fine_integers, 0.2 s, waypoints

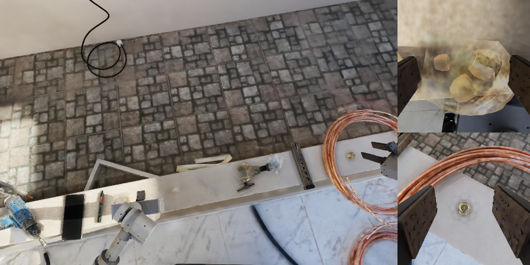R 605 -519 114, 47 41 -78, 67 -74 2, 49. L 409 272 20, 12 1 -99, 15 -99 0, 74. Camera 340 64 972, 35 2 -93, 2 -100 -2
60490,-51860,11435,-25840,-10070,-9076,4853,40939,27218,2040,-31224,-2336,-1960,7444

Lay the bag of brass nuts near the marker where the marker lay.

60262,-52110,12147,-25855,-9935,-9016,4756,40928,27365,1593,-31150,-2332,-1857,3358
